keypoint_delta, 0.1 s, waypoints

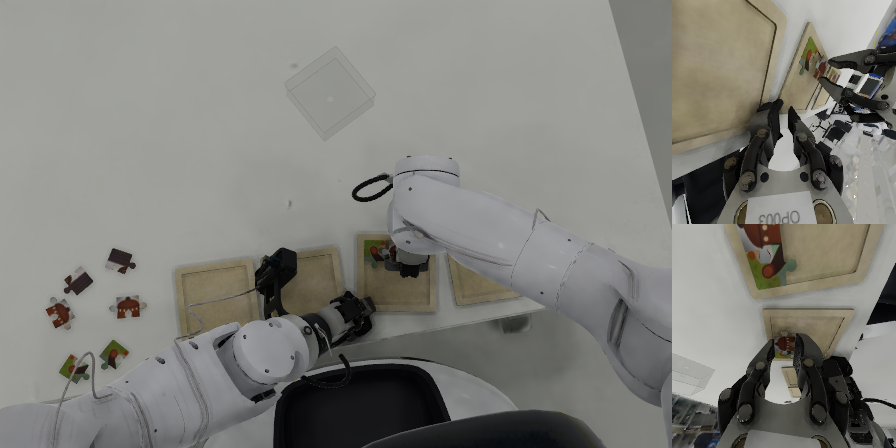R 96 1368 306, -2 100 1, -1 1 -100, 26. L 39 1375 228, 59 70 41, 58 -71 40, 6. Camera 1392, 0 97 24, 100 0 0

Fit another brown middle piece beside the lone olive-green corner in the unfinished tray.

R499504501500500495501500504 L500500501502497501497503497
